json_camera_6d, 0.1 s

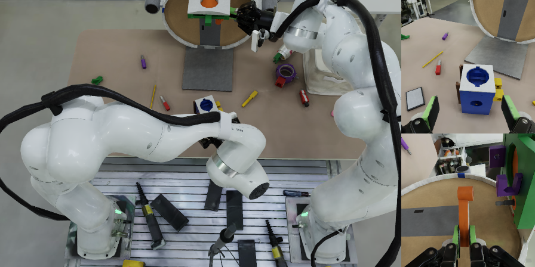R 108 -424 1196, -89 -33 30, -8 -53 -84, 14. L 35 -49 1159, -37 -61 70, 91 -38 15, 87. Camera 1165, -1 -42 -91
{"right": {"position": [0.108, -0.424, 1.196], "rotation": [-0.439, 0.777, -0.452, -0.080, -0.535, -0.841], "gripper": 0.014}, "left": {"position": [0.035, -0.049, 1.159], "rotation": [-0.178, -0.693, -0.699, 0.912, -0.382, 0.147], "gripper": 0.087}}

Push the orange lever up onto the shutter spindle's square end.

{"right": {"position": [0.111, -0.432, 1.194], "rotation": [-0.471, 0.763, -0.442, -0.086, -0.538, -0.838], "gripper": 0.000}, "left": {"position": [0.037, -0.051, 1.166], "rotation": [-0.156, -0.663, -0.733, 0.922, -0.364, 0.133], "gripper": 0.087}}
